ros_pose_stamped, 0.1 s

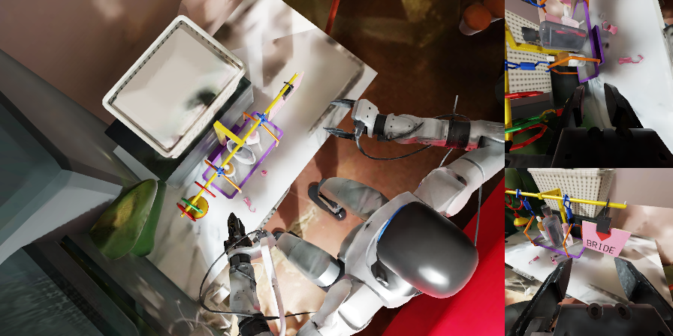R 258 -184 193, 87 35 -35, 37 -93 0, 60. L 285 155 120, 62 -58 -53, -54 16 -82, 26. Camera 246 141 1170, 8 -11 -99, -78 -63 0
right_pose: {position: {x: 0.2584, y: -0.1837, z: 0.1926}, orientation: {x: -0.807, y: -0.155, z: -0.559, w: 0.110}}
right_gripper: {position: 0.0604}
left_pose: {position: {x: 0.2850, y: 0.1552, z: 0.1202}, orientation: {x: -0.447, y: 0.750, z: -0.468, w: 0.136}}
left_gripper: {position: 0.0258}

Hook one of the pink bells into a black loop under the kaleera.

right_pose: {position: {x: 0.2585, y: -0.1840, z: 0.1925}, orientation: {x: -0.807, y: -0.155, z: -0.559, w: 0.109}}
right_gripper: {position: 0.0608}
left_pose: {position: {x: 0.2829, y: 0.1539, z: 0.1135}, orientation: {x: -0.383, y: 0.813, z: -0.415, w: 0.142}}
left_gripper: {position: 0.0256}
